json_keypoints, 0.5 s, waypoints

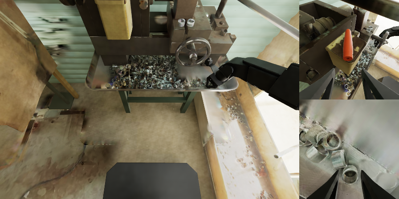R 647 -301 17, 18 13 -97, 58 -82 0, 37. L 666 232 439, 48 -72 -50, -82 -57 5, 46. Base. Camera 218 27 586, 50 -1 -86, 0 -100 1
{"right": {"points": [625.0, -316.8, 133.9, 630.3, -278.1, 16.9, 663.3, -324.8, 16.9]}, "left": {"points": [609.0, 319.1, 498.9, 639.4, 213.6, 440.5, 693.1, 251.2, 437.3]}, "base": [0.0, 0.0, 0.000]}

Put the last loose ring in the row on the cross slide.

{"right": {"points": [624.7, -318.2, 135.0, 636.9, -288.7, 18.0, 656.8, -316.9, 18.1]}, "left": {"points": [609.1, 319.1, 498.6, 639.2, 213.4, 440.2, 693.4, 251.4, 437.0]}}
